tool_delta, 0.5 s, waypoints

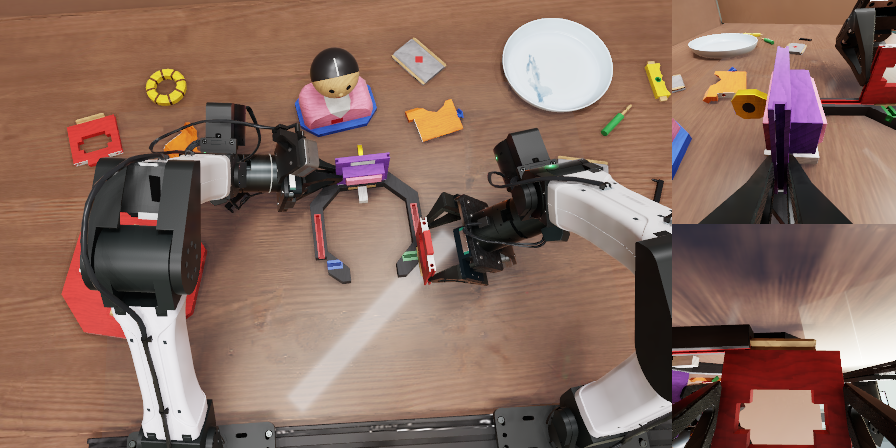R 125 798 234, -70 70 -12, 12 -6 -99, 80. L -15 805 360, 96 26 9, 9 0 -100, 9. Camera 850, -2 94 33, 100 2 0

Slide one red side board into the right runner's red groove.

R499496500500499499460 L499497498501500501491
